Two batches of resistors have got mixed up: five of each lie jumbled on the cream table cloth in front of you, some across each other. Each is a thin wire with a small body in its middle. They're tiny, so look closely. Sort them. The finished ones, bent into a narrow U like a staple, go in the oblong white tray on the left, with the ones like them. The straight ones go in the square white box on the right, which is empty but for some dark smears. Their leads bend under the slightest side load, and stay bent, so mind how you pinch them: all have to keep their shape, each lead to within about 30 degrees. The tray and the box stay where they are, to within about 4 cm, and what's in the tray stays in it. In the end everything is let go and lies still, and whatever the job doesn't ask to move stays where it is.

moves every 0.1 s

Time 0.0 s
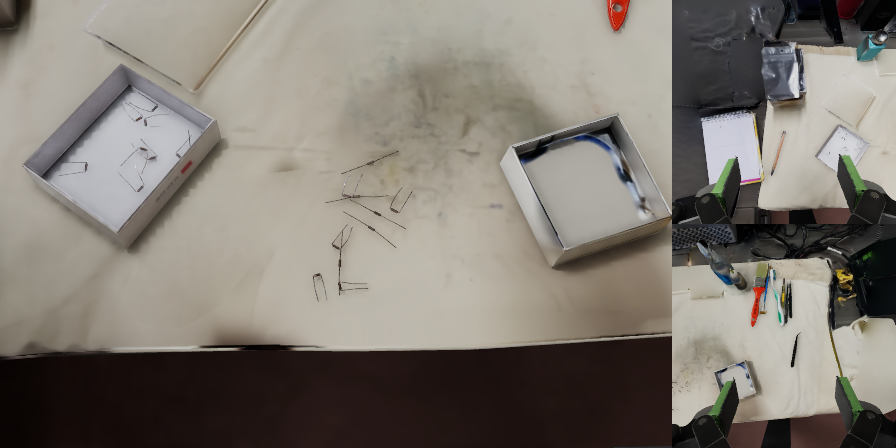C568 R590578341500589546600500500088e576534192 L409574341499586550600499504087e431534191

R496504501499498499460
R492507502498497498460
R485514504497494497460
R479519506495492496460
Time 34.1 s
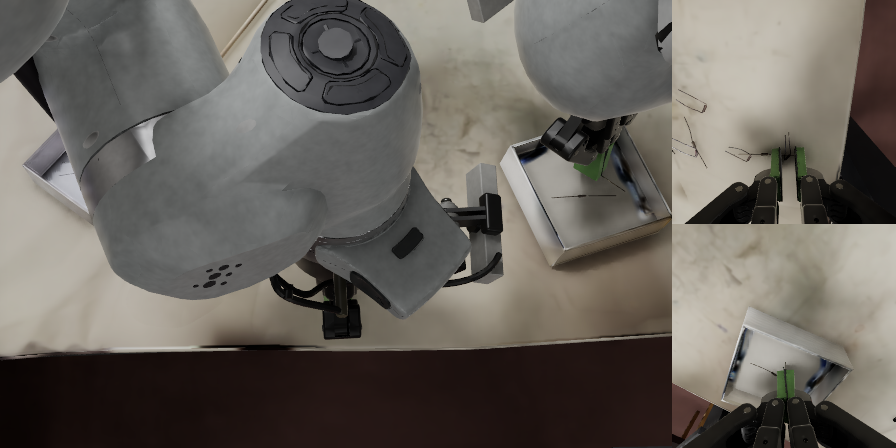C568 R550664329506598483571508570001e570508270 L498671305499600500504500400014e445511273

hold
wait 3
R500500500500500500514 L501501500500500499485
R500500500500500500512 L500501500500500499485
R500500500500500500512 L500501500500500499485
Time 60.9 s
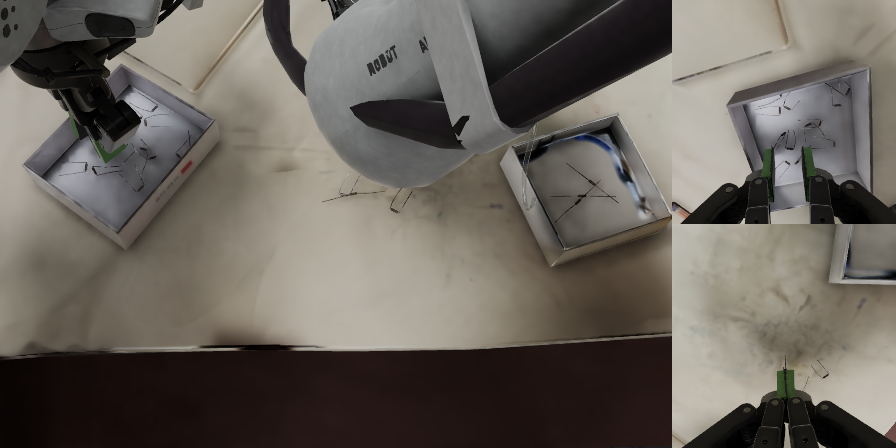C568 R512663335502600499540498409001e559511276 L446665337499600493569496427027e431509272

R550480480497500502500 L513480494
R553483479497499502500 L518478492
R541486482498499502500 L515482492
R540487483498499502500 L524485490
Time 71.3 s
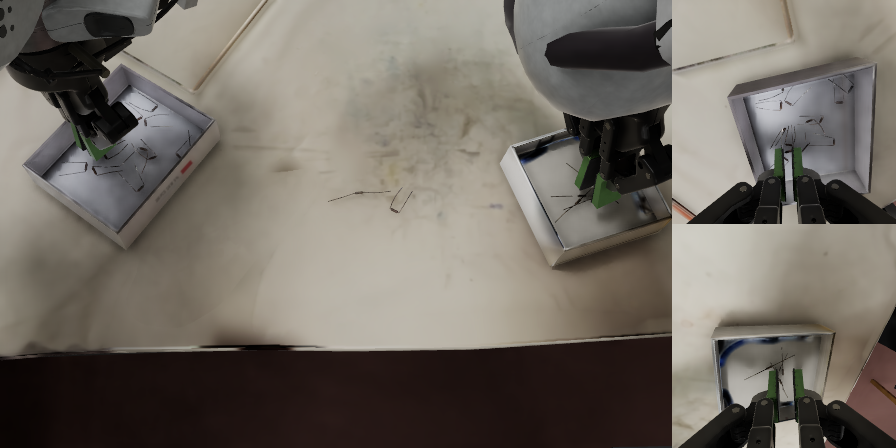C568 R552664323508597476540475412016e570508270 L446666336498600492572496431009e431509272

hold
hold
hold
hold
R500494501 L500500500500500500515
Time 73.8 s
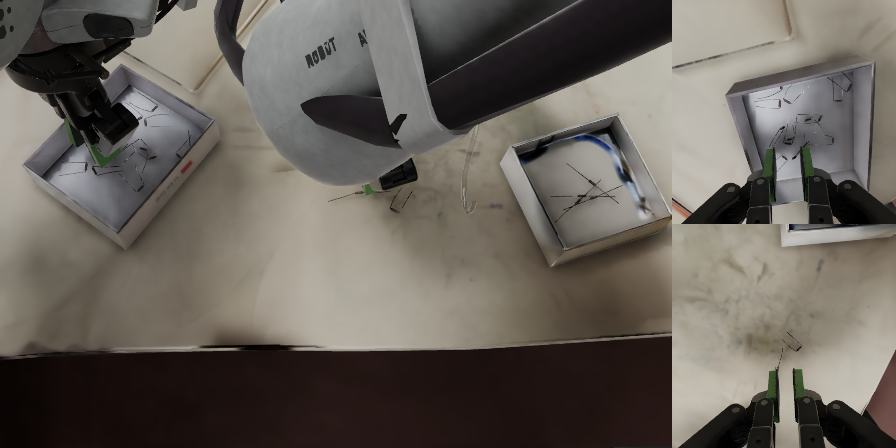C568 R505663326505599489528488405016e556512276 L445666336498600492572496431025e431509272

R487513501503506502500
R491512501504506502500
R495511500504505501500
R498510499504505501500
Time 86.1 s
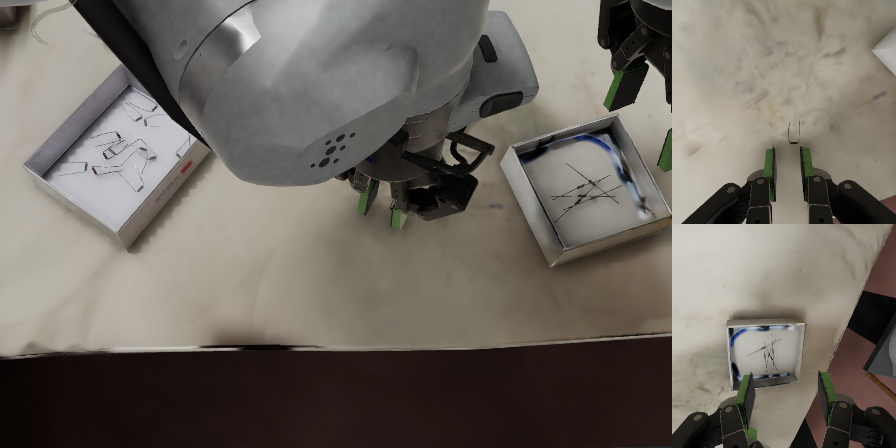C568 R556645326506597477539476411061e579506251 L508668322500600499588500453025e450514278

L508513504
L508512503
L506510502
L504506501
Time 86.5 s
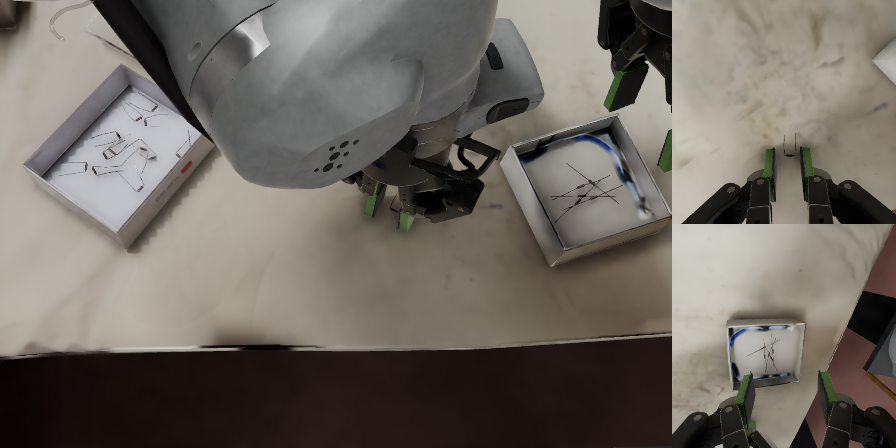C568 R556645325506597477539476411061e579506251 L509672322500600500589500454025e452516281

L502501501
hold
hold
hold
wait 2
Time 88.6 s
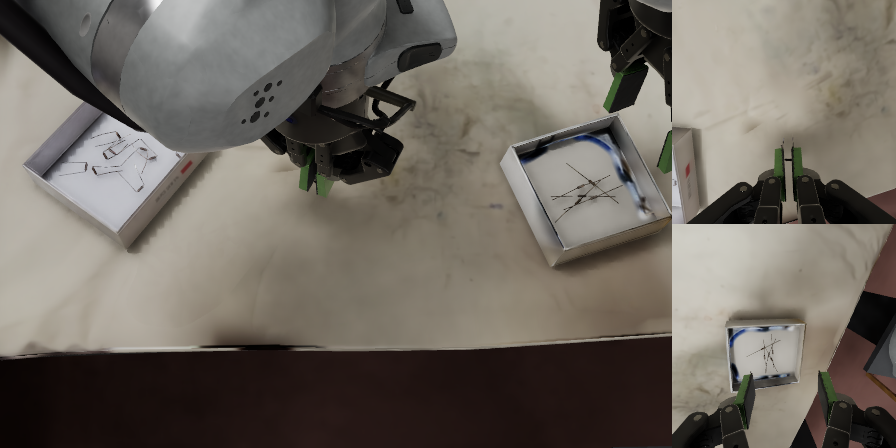C568 R556645325506597477539476411061e579506252 L492663326498600498590500457009e442510272

L454483497499498500491
L453483497498498499491
L449483498498498499491
L457483497
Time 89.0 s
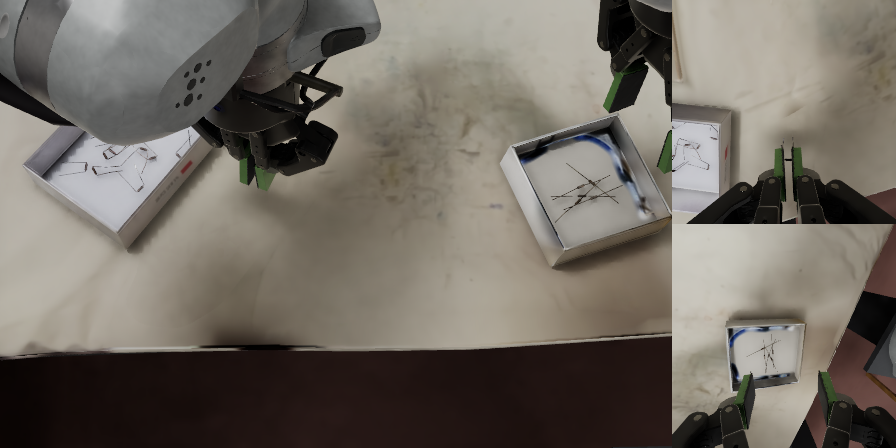C568 R556645325506597477539476411061e579506252 L480662327498600496591500459009e438509268

L456484497498498499491
L455484496498498499491
L452485497498498499491
L449486497498497499491
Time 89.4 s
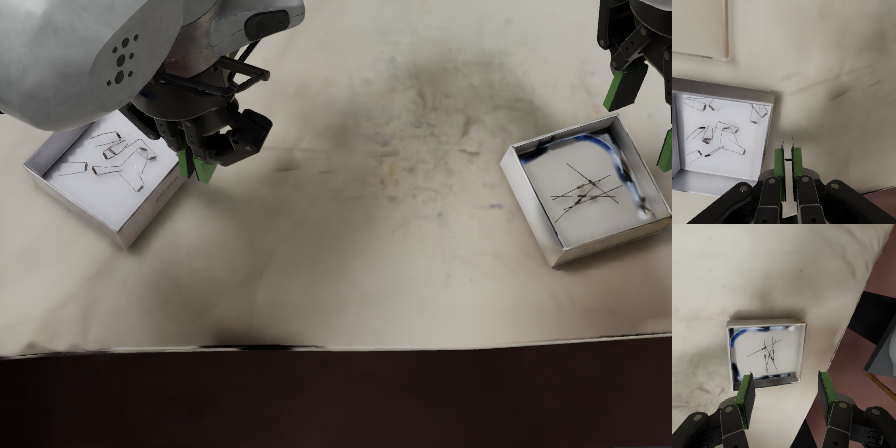C568 R556645326506597477539476411061e579506252 L467661328497600494592500462009e434508265

L448487497497496500491
L454487496497496500491
L459487496497497500491
L466489496497497500491
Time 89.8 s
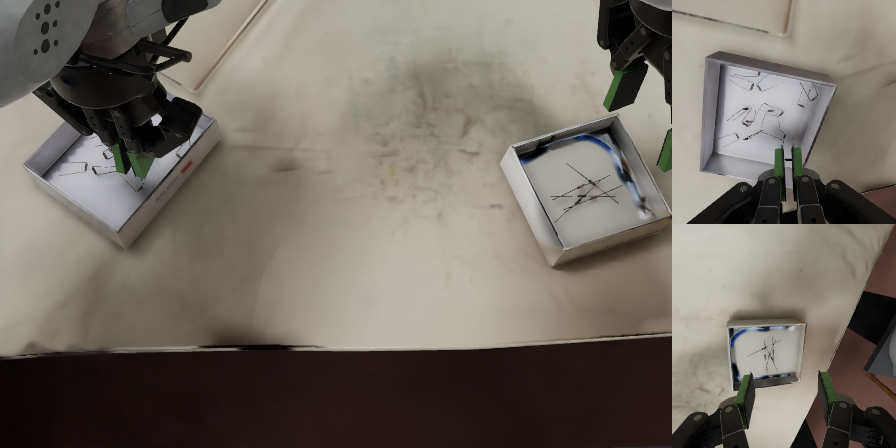C568 R556645326506597477539476411061e579506252 L456660329497599490594500467009e431507264

L471491495498498501491
L477495495498498501491
L482498494497497501491
L487502494497497501491
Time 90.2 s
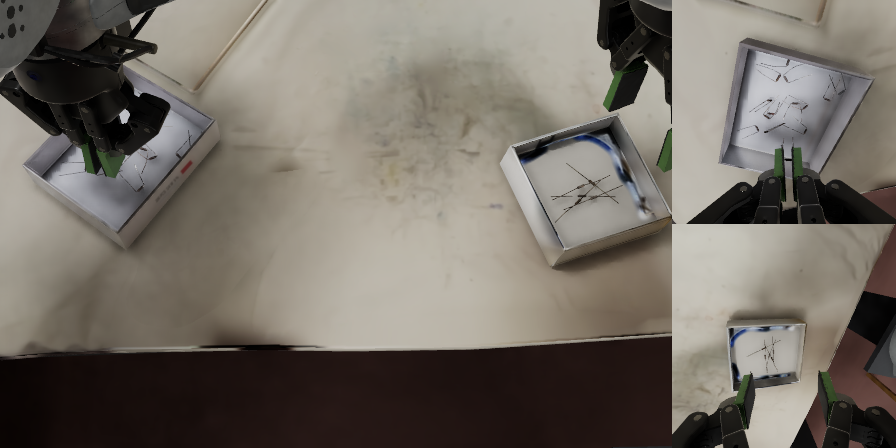C568 R556645326506597477539476411061e579506252 L449661329496599487596500471009e430507264

L490505494496496501491
L493507495496496502491
L495507497496495502491
L497506500497496502491
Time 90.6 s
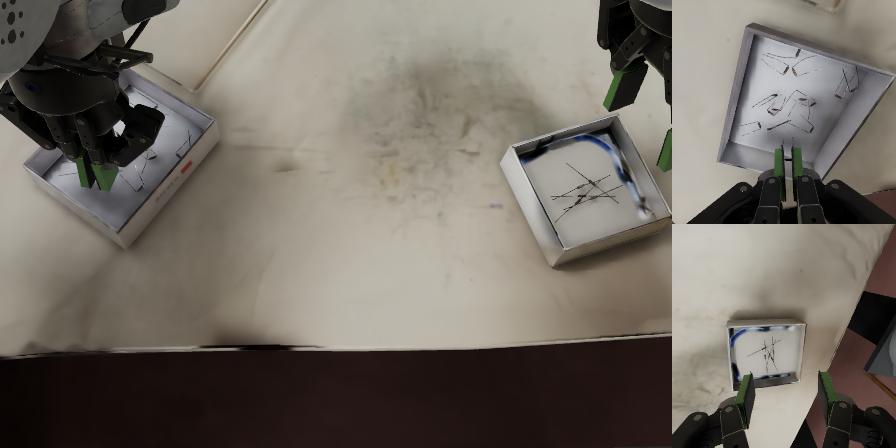C568 R556645326506597477539476411061e579506252 L448664327495599484597501475009e430508267

L497505502497496501491
L498505502498497501491
L498504502
L498501502
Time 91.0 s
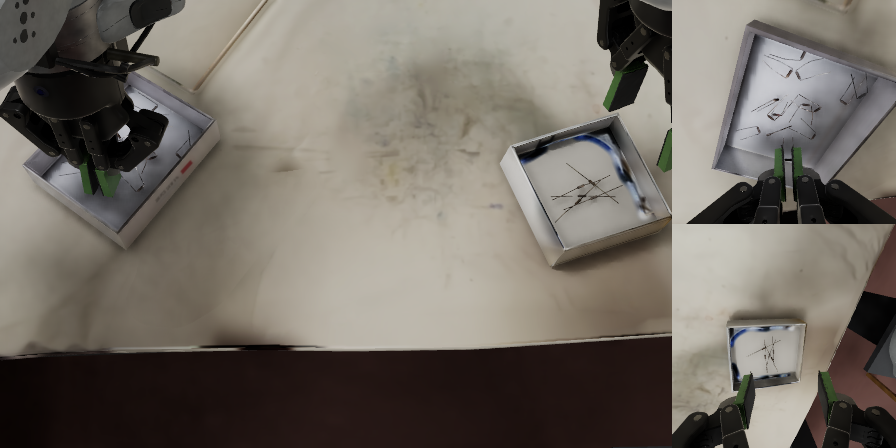C568 R556645326506597477539476411061e579506252 L448666327495598481597501478009e431509271

L498499503
L498497503
L498496503
L498495503
L498495503
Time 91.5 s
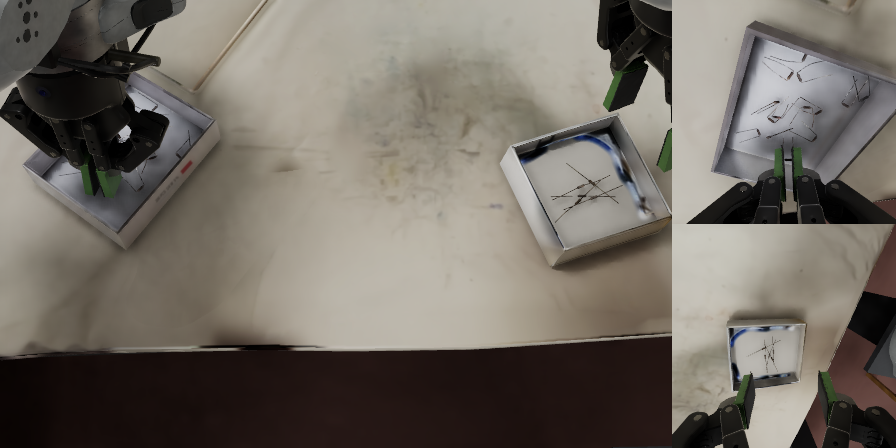C568 R556645326506597477539476411061e579506252 L447667327495598481598501478009e432509272

L498496502
L499496501
L500496499
L501497499
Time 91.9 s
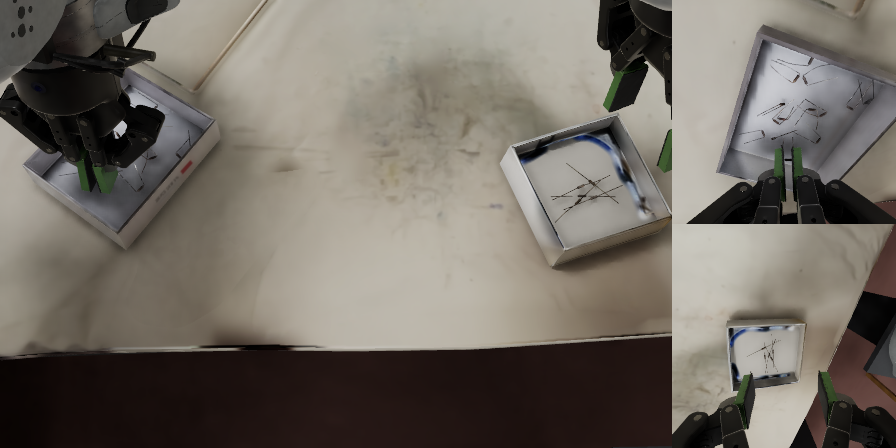C568 R556645326506597477539476411061e579506252 L447667328495598481598501479009e431509272

L501497498
L501497499
L500497498
L499497498
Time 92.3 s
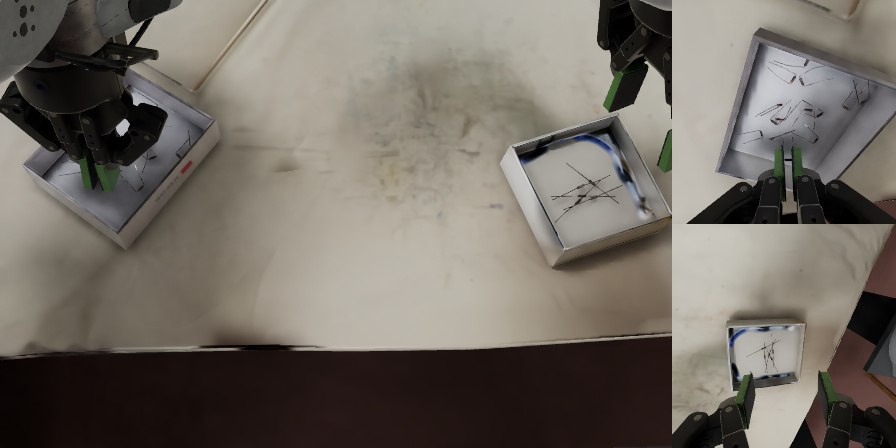C568 R556645326506597477539476411061e579506252 L447666328495598482598501478009e431509272

L499498497
L499499496
L499500496
L499501497
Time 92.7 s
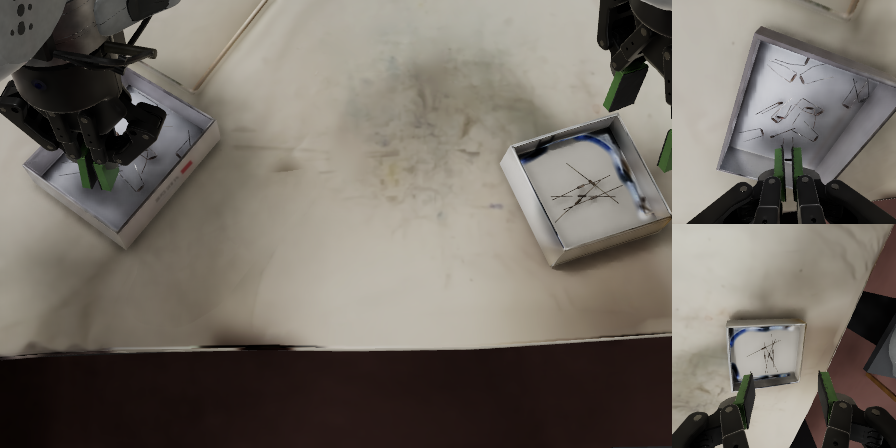C568 R556645326506597477539476411061e579506252 L447666328495598482598501478009e431509271

L499501498
hold
hold
hold
hold
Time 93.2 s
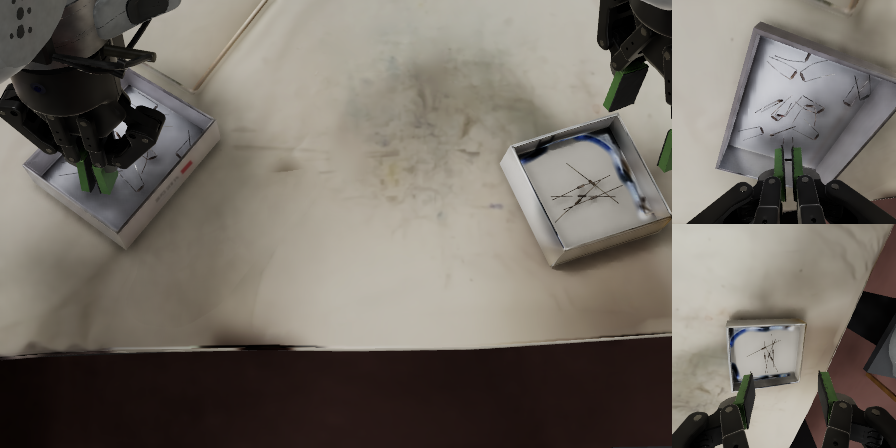C568 R556645326506597477539476411061e579506252 L447666327495598482598501478009e431509271

L500500500500501500514
L500500500500501500512
L500500500500501500512
hold
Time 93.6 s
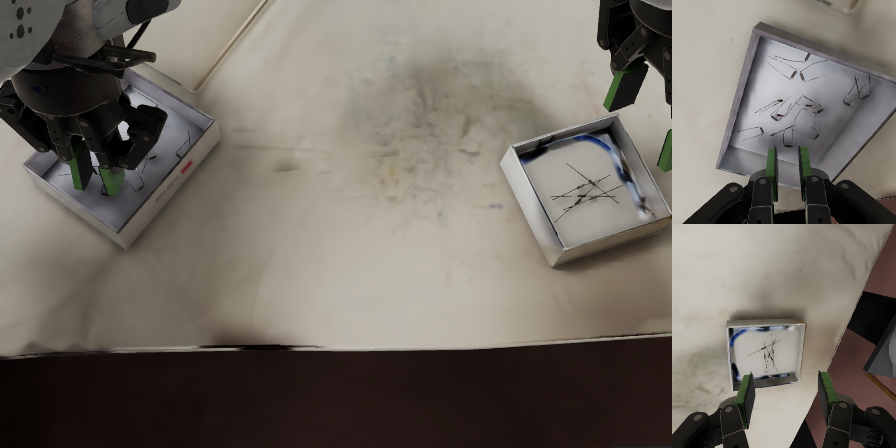C568 R556645326506597477539476411061e579506252 L447666327495598482598501478021e431509271

hold
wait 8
L500494500
L500489500
L499479500
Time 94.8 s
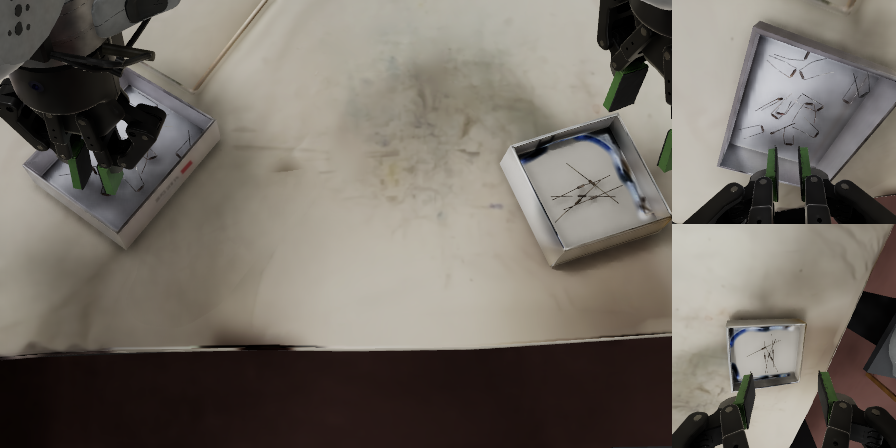C568 R556645326506597477539476411061e579506252 L447665327494598481597501477021e431508269

L498470501
L492461501
L486455502500499499500
L482457502499499498539
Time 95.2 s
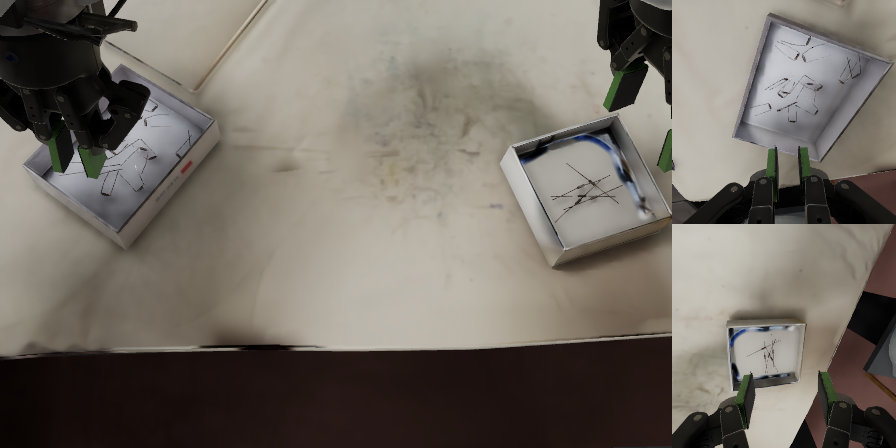C568 R556645326506597477539476411061e579506252 L445655327494598480597501477021e428506259

L480462503499499498539
L484472503499499498538
L489480503499500498526
L494490503499500499515
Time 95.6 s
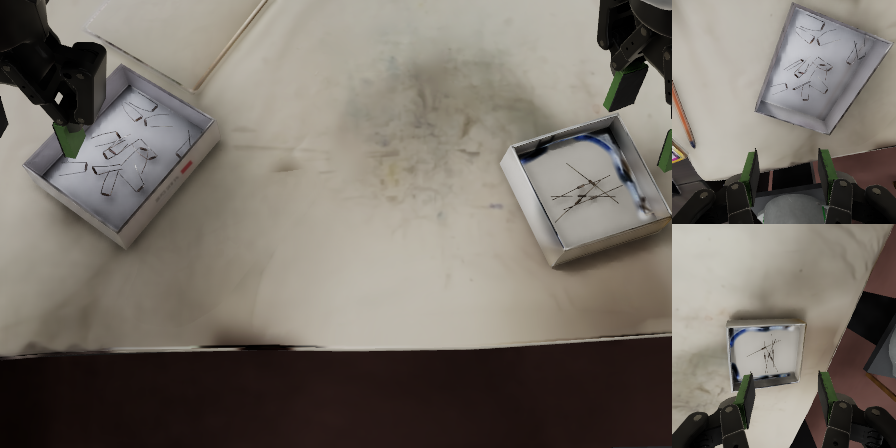C568 R556645326506597477539476411061e579506252 L440646326496598480598500478058e425506249

L497495504
L499499504
L499500504
L499500505
L499500505
L499500505
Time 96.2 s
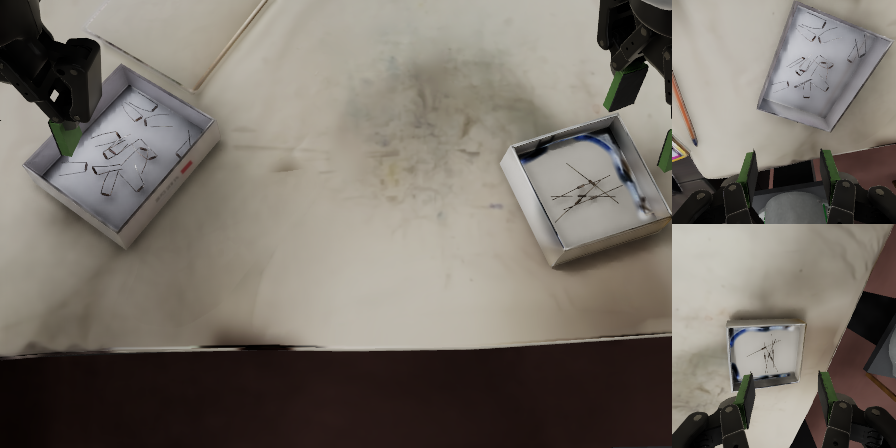C568 R556645326506597477539476411061e579506252 L440645326496598480598500478059e425506248

L500500504
L500500504
L501501503
L501502502
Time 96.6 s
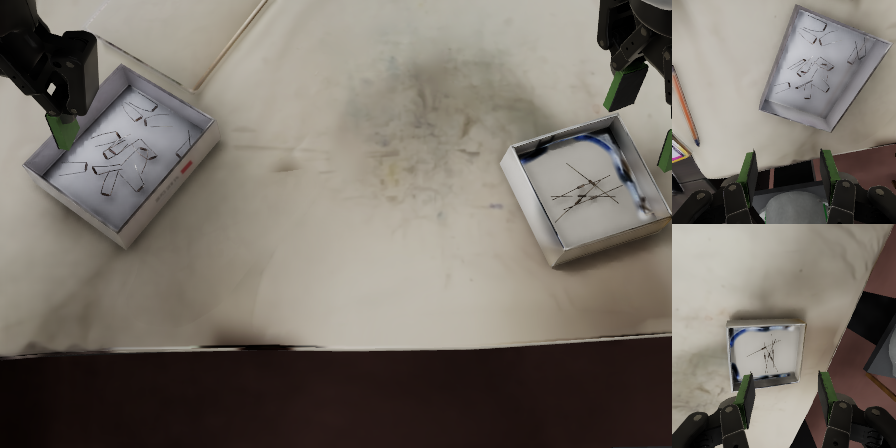C568 R556645326506597477539476411061e579506252 L439644327496598480598499478059e425506248

L501503501
L501503500
L501502500
hold
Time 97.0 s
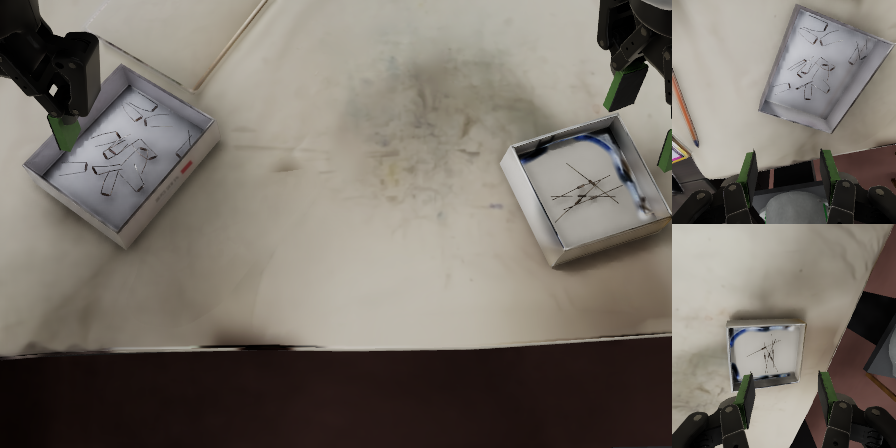C568 R556645326506597477539476411061e579506252 L439645327496598479598499478059e425506250

hold
hold
hold
hold
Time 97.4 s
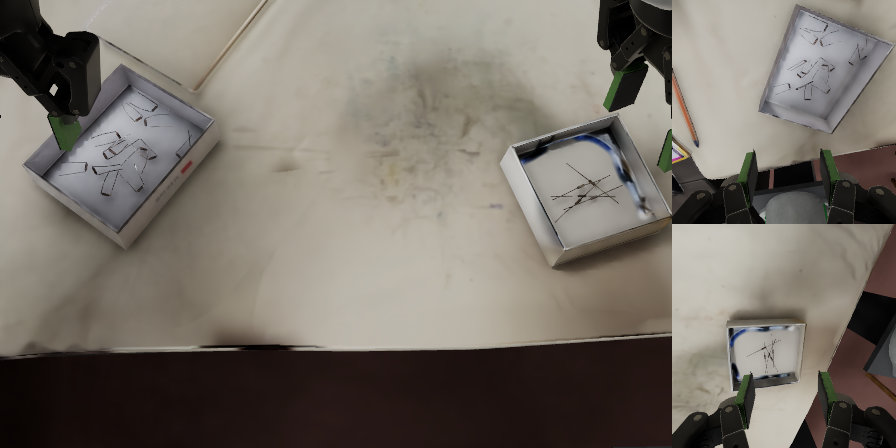C568 R556645326506597477539476411061e579506252 L439645327496598479598499478059e425506250

hold
hold
hold
hold
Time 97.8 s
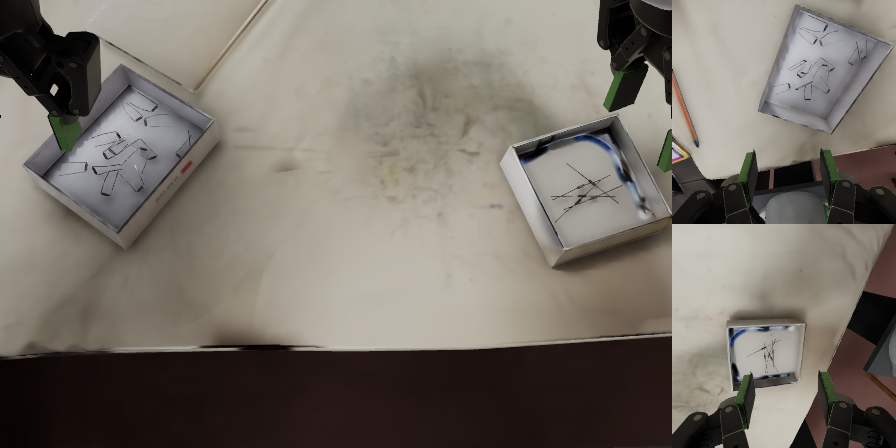C568 R556645326506597477539476411061e579506252 L439645327496598479598499478059e425506250

hold
hold
hold
hold
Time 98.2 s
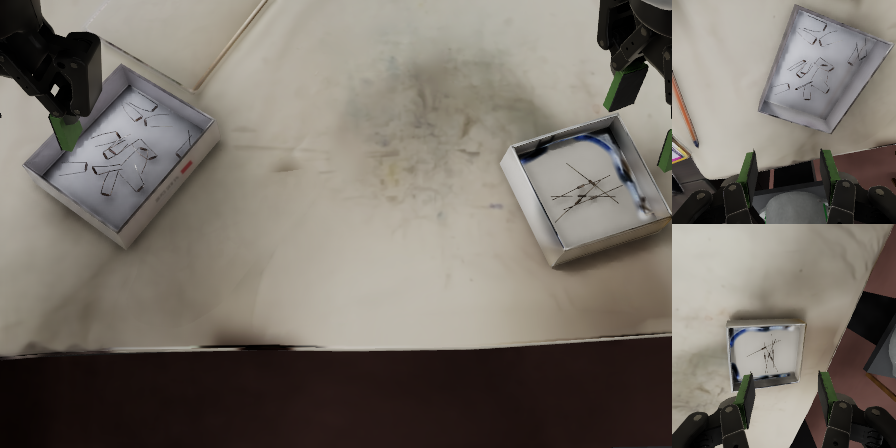C568 R556645326506597477539476411061e579506252 L440645327496598479598499478059e425506250

done
